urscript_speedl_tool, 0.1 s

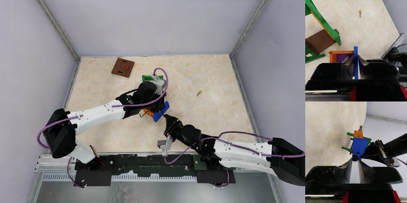R 53 731 305, -71 34 61, -31 -94 16, 19. L 34 709 368, 64 61 46, 73 -31 -61, 13. Camera 862, -2 88 48, 100 3 0

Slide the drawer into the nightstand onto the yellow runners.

speedl(in_tool([-0.001, -0.005, -0.002, 0.03, -0.01, 0.01]), a=5) # right
rq_move(234) # right
speedl(in_tool([0.000, 0.000, 0.000, 0.00, 0.00, 0.00]), a=5) # left
rq_move(253) # left
